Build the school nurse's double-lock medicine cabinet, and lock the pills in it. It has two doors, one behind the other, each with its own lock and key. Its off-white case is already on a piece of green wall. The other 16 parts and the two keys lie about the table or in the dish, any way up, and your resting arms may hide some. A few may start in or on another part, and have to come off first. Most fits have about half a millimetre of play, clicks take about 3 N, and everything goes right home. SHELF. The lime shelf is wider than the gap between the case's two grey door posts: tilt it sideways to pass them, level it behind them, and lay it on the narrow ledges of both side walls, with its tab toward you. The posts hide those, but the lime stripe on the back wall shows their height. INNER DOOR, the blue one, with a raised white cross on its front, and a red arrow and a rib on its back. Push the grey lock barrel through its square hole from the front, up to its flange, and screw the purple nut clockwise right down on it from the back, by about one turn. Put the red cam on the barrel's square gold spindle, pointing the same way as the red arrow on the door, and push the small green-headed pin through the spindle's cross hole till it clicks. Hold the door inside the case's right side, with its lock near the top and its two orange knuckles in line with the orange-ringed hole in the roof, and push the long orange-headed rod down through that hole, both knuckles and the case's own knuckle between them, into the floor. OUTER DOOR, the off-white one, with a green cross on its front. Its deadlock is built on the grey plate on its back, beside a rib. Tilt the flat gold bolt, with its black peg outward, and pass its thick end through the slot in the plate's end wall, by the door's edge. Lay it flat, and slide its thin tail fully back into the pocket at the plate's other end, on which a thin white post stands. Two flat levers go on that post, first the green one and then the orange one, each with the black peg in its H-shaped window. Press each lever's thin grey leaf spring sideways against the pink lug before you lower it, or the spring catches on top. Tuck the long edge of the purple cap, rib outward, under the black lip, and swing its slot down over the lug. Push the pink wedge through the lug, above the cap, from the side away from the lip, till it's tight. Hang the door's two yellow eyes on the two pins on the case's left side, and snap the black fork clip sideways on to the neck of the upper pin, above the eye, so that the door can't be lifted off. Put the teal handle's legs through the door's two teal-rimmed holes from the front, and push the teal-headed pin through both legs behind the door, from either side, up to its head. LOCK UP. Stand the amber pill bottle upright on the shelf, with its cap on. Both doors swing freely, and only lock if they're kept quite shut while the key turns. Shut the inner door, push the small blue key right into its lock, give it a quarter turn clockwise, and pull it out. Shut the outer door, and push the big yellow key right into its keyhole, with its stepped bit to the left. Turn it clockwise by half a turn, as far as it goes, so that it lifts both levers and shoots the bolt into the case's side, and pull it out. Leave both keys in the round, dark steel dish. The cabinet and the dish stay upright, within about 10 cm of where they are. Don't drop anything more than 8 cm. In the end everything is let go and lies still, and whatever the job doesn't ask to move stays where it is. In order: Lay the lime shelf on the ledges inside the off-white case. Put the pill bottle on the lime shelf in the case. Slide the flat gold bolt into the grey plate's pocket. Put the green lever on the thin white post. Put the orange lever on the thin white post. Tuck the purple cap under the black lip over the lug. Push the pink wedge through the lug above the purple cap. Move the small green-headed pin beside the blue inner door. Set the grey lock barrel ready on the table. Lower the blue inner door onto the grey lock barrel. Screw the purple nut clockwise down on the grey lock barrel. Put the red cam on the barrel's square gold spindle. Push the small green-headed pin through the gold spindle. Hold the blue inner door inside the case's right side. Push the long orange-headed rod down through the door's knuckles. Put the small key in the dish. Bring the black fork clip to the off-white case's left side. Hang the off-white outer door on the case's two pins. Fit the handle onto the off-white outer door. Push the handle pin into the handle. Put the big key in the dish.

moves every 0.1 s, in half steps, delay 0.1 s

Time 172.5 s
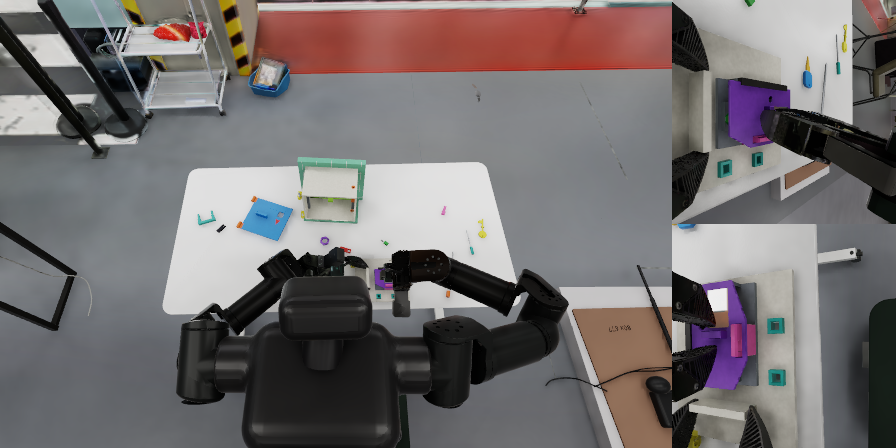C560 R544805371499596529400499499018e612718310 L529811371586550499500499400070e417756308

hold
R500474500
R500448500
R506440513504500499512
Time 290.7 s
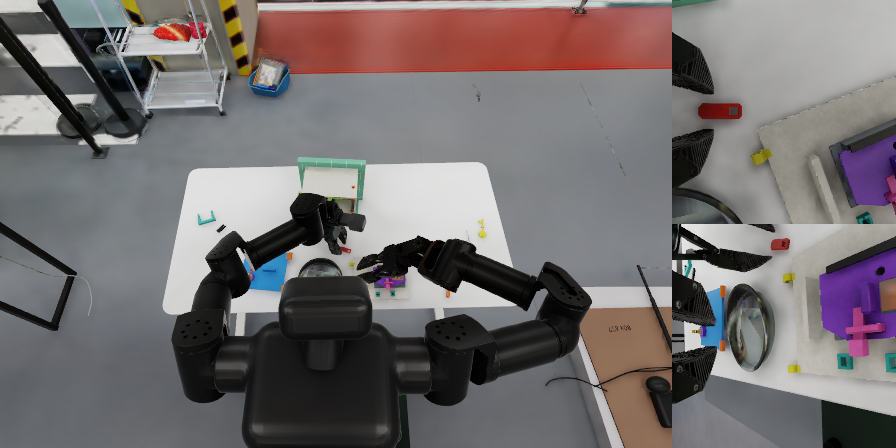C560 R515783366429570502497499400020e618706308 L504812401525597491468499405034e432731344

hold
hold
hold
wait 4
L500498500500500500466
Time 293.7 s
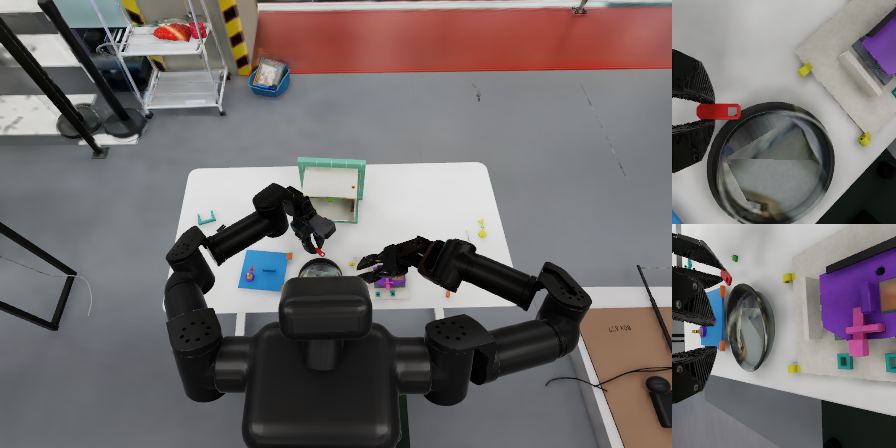C560 R515783366429570502497499400020e618706308 L481800393519597482432499427015e410724343

L446500487498522500490
L437498483500530500490
L442500490500520502490
L446498489500520502490
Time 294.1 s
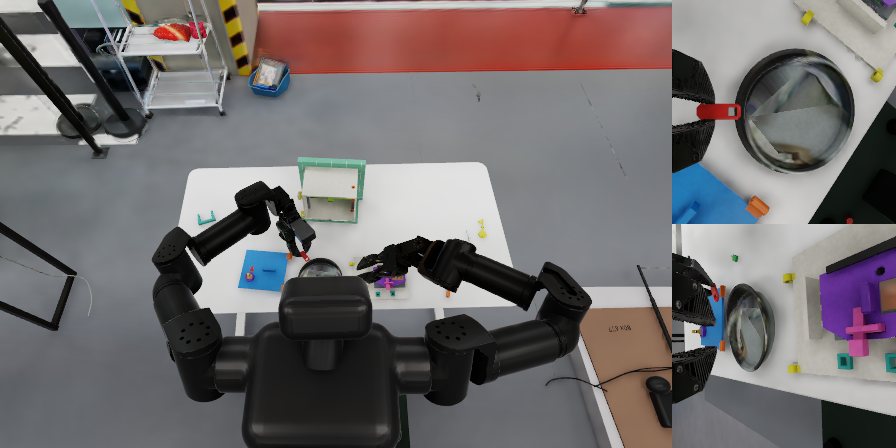C560 R515783366429570502497499400020e618706308 L469800390515596478420499440015e403721341

L437498483500530500490
L442500490500520502490
L444500490498520502490
L437498483500530500490
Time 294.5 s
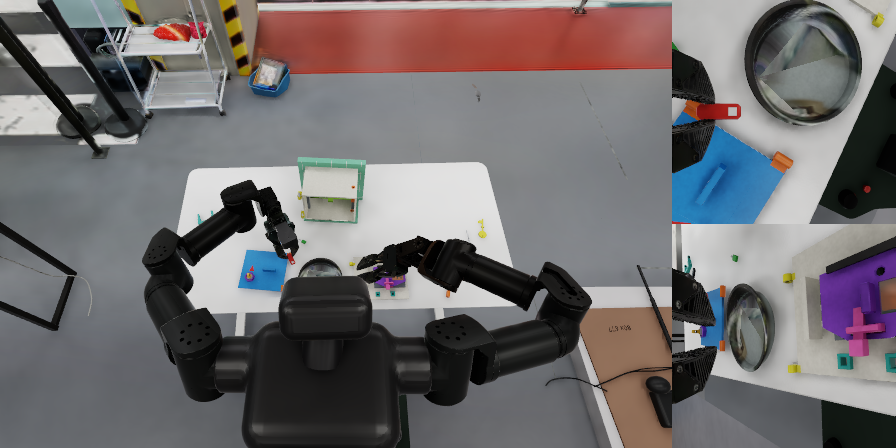C560 R515783366429570502497499400020e618706308 L459800387511596476410499456015e399719339

L442500490500520502490e484478500
L444500490500522502490e486478502
L437498485500530500490
L444500490500520502490
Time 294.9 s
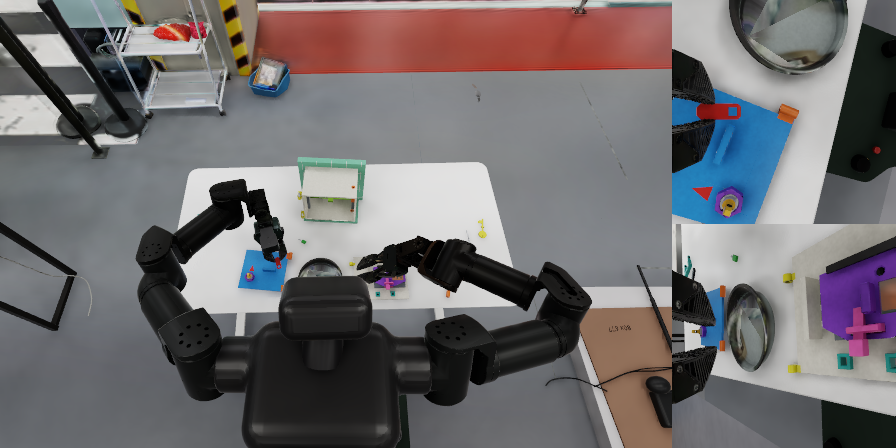C560 R515783366429570502497499400020e618706308 L447799384506596474403500475015e396715339

L448500491500520502490
L448498487500524500490
L444498492500520500490
L469500496500512500490
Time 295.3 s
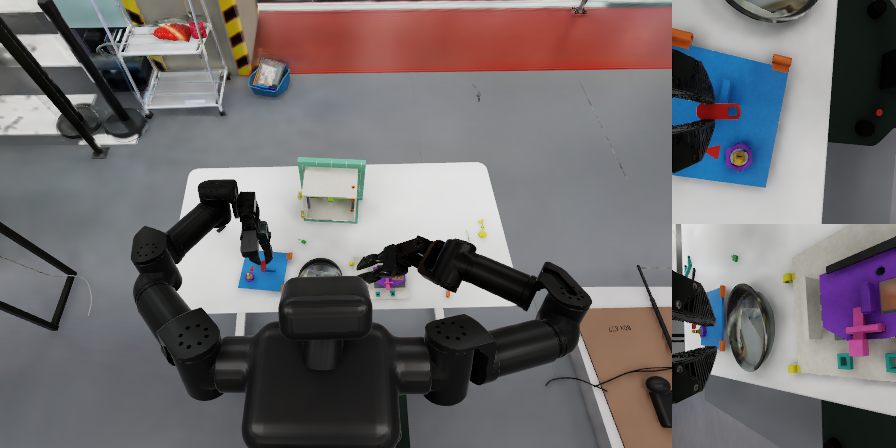C560 R515783366429570502497499400020e618706308 L437799381502596473400499491015e394714339

L475500497500508502490
L475500493500512500490
L473498494500512500490
L475498497500508500490
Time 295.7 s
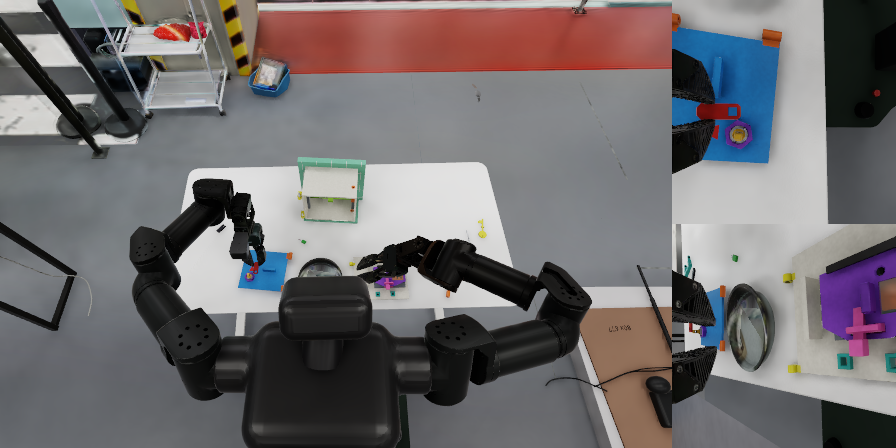C560 R515783366429570502497499400020e618706308 L431799379499596473400499500016e394713339

L482500499500506500490
L484500498500506502490
L483498496500506502490e496488503
L483498496500506500490e496486503
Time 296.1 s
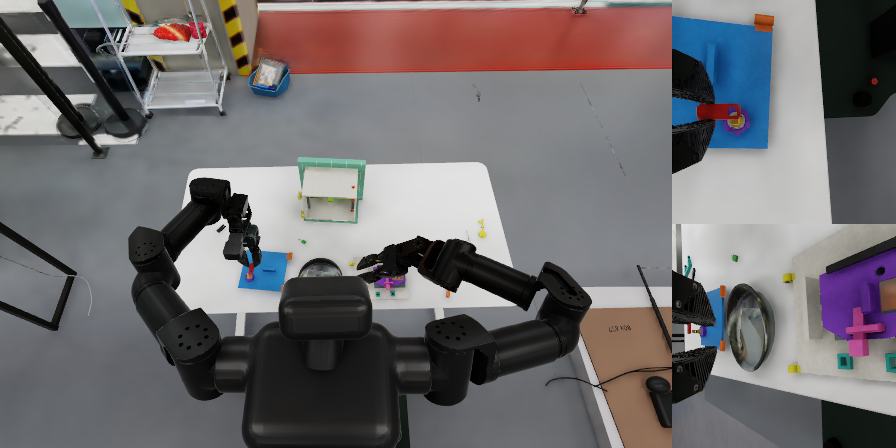C560 R515783366429570502497499400020e618706308 L428799379498596473400499506016e394713339

L484498498500506500490
L490500499
L496500501
hold
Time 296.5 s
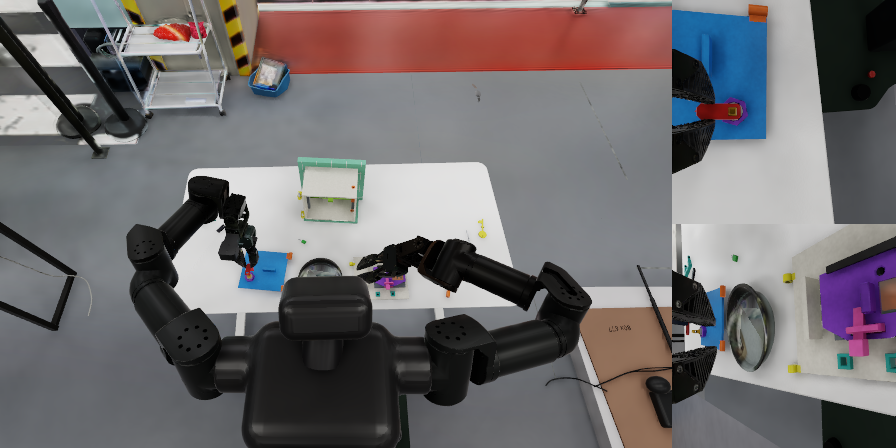C560 R515783366429570502497499400020e618706308 L426799378497596473400499509016e393711339

hold
L500504502
L500506502500500502490
L502504500
hold
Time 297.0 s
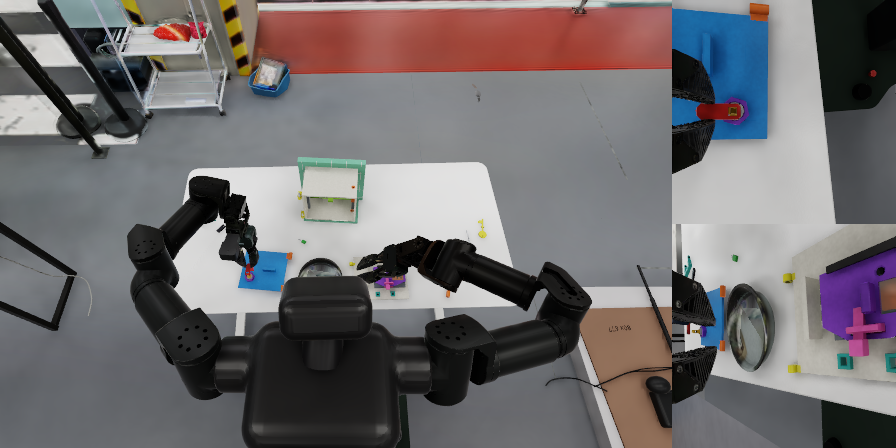C560 R515783366429570502497499400020e618706308 L426799379497596473400499509016e394711339

hold
hold
L498508498
L500514500
L502516500
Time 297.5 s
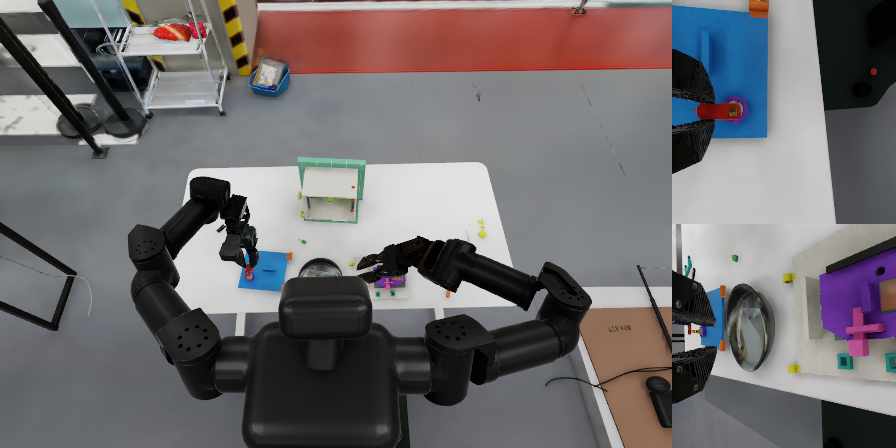C560 R515783366429570502497499400020e618706308 L426800378496596473400498509016e394712339

L502516500
L500512500
L502510500
L502512500
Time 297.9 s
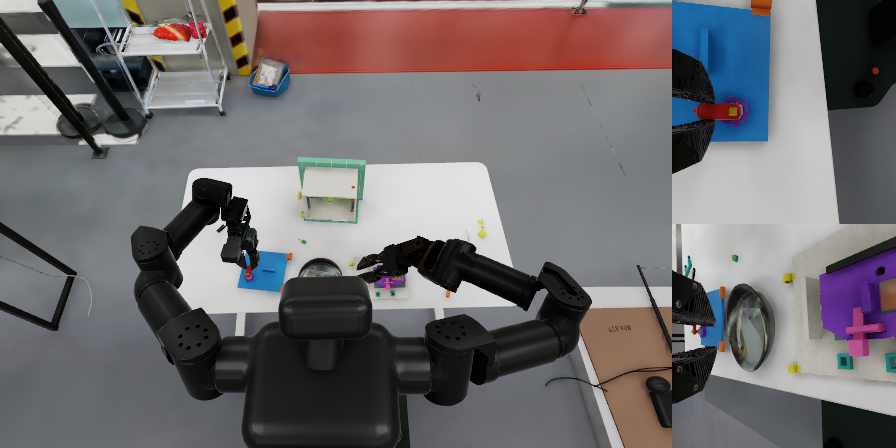C560 R515783366429570502497499400020e618706308 L426803378496596473400498509016e395713340

L502514500
L502508500
Le501492504
Le501492504
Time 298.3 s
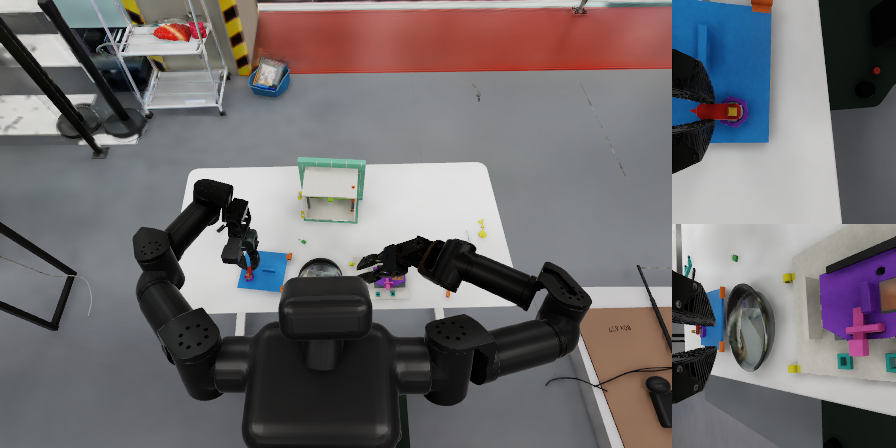C560 R515783366429570502497499400020e618706308 L426805378496596473400498509016e396714340

hold
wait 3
L498500500
L498500500500500500514
L500500500500500500512
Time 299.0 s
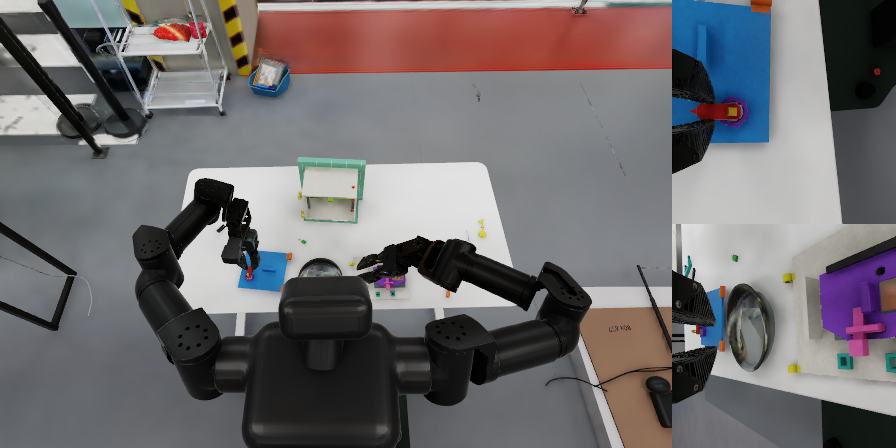C560 R515783366429570502497499400020e618706308 L426805378496596473400499509016e396713340

L500500500500500500510
hold
hold
hold
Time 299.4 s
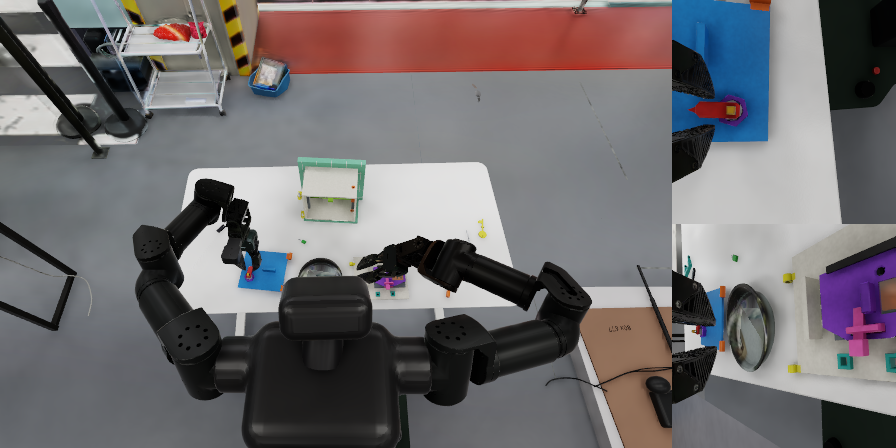C560 R515783366429570502497499400020e618706308 L426805378496596473400498509026e396713340

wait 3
L500472500
L500446500
L501446508502496502500
L509456509502492502500
L525478519505480503500
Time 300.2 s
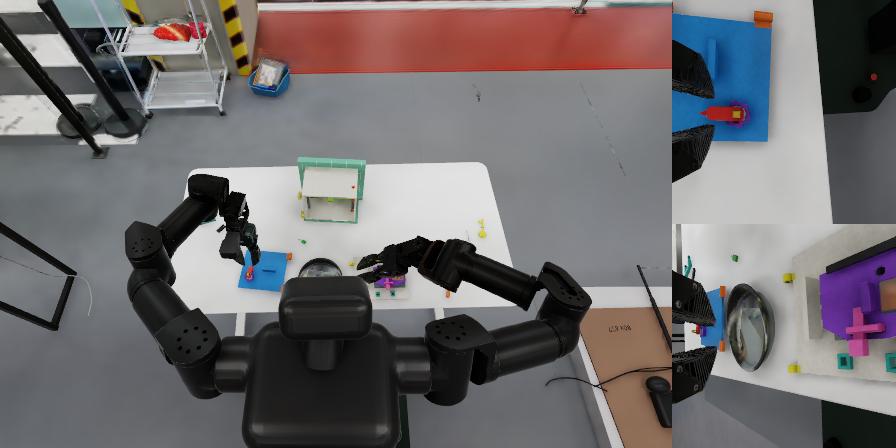C560 R515783366429570502497499400020e618706308 L427796379497596474400499506026e393709339

L537498531509468505500
L545506532509466505500
L545506532507466505500
L545506532507466505500
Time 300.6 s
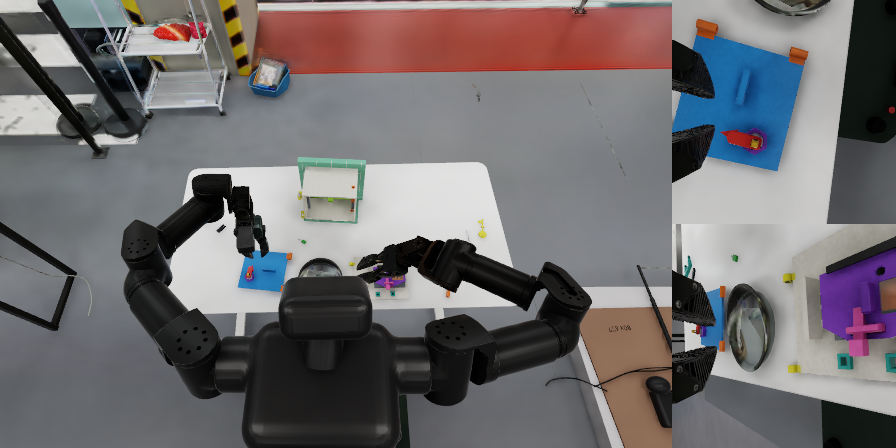C560 R515783366429570502497499400020e618706308 L434795386500598479402496482026e391708339

L549506532509466505500
L547506532509466505500
L551506531506468503500
L549506532506466503500
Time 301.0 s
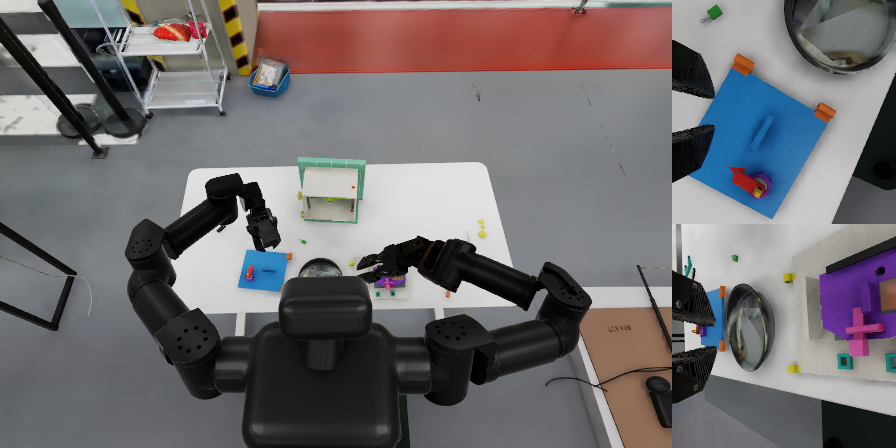C560 R515783366429570502497499400020e618706308 L444796394501599485410494456026e393710340

L547506534508466503500
L549506532508466503500
L549506532509466505500
L546506528506470503500
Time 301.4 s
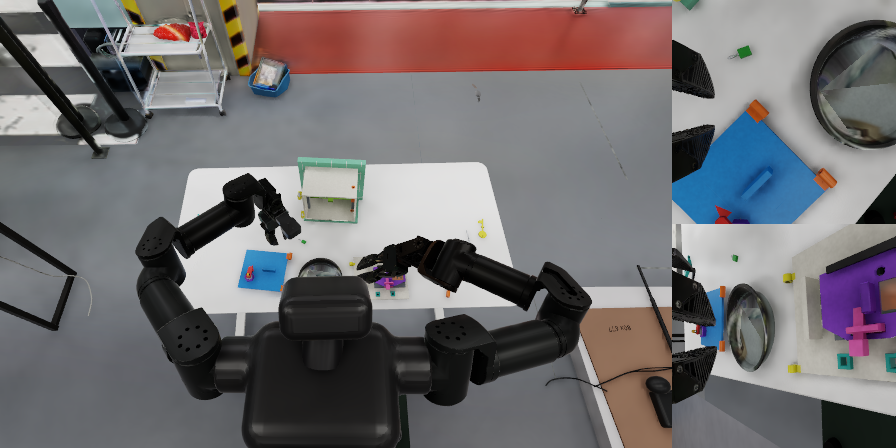C560 R515783366429570502497499400020e618706308 L453797402501600491425495434026e398712342

L540506523506474503500
L529506520505478503500
L519504509502490502500
L511502509502492502500
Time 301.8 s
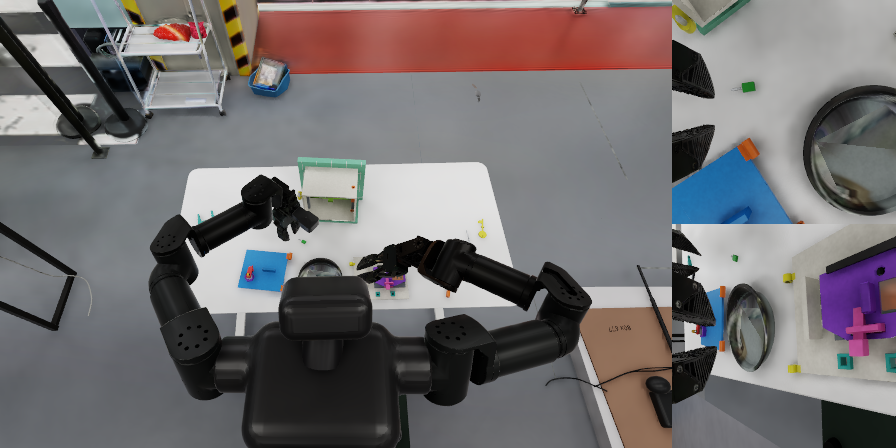C560 R515783366429570502497499400020e618706308 L460798406501600496438497422026e404715345

L510504511502488502500
L516504510502490500500
L513504508502490502500
L509504509502490502500
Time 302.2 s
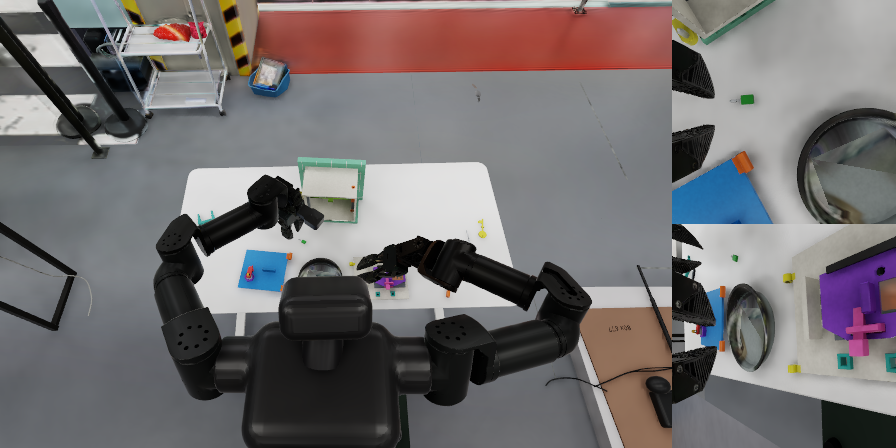C560 R515783366429570502497499400020e618706308 L462798409500600498444498417026e407715346

L513504506500492502500
L509504507502492502500
L506502503
hold
